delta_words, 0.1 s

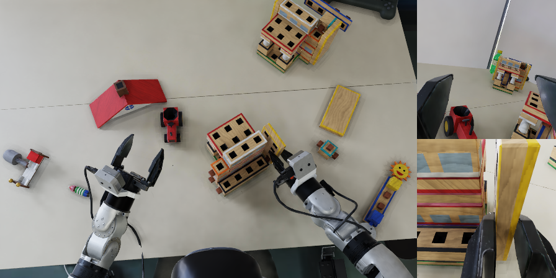R 155 868 254, -52 28 81, 84 1 54, 16. L -131 775 240, 42 -25 87, 84 -26 -48, 75. Camera 950, 0 95 31, 100 0 0

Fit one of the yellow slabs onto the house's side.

R left 2 down 4 near 3 tipaway 0 close 16 L tipaway 0 open 1
